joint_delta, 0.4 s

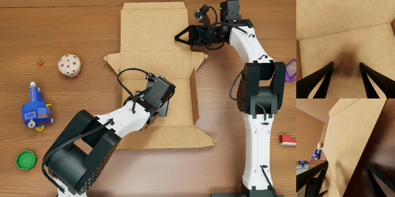R joints 2 154 127 -40 -56 -1, 569 -105 50, 22 83 -51, 36 -56 -75, 80. L joints -39 111 58 -11 -13 -24, 346 13 17, 48 -10 -87, -21 -98 0, 59. Camera 23 42 902, 35 -1 -94, -3 -100 0

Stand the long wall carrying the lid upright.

R518457459536514549501 L499511494497511499501
